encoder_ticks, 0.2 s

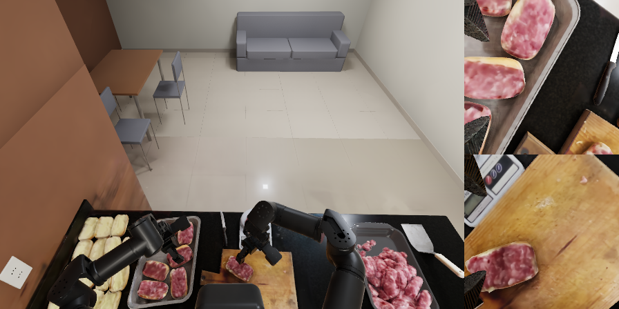R joints -96 -29 102 -89 39 -67 46, 401 -77 89, 1 6 -100, -68 74 3, 95. L joints -56 61 -55 -122 37 82 -39, 421 245 80, 14 -23 -96, -86 -51 0, 95. Camera -43 -23 1188, 70 3 -71, 3 -100 -1
961,1718,3207,1033,2493,1286,2577,95,1410,2745,1419,659,2463,2984,1606,95

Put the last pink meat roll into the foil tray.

1021,1573,3124,1065,2404,1277,2693,95,1410,2745,1419,659,2463,2984,1606,95
